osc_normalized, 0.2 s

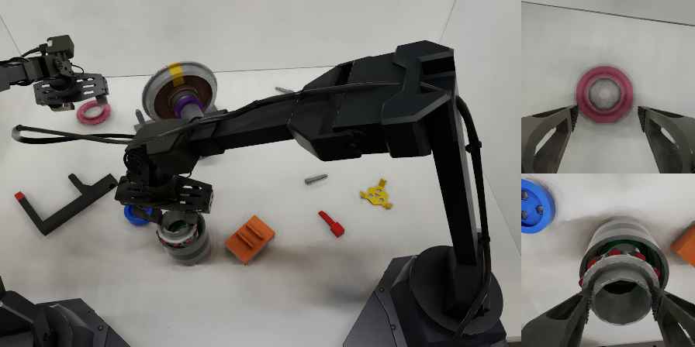R 207 108 117, -1 1 -100, -26 -97 -1, 49. L 590 325 62, 45 4 -89, 6 -100 -1, 67. Camera -119 -3 715, 56 -8 -83, -15 -99 -1

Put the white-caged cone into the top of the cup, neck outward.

[0.001, 0.000, -0.035, 0.000, 0.000, 0.000, 0.80, 0.000, 0.000, 0.000, 0.000, 0.000, 0.000, -0.99]
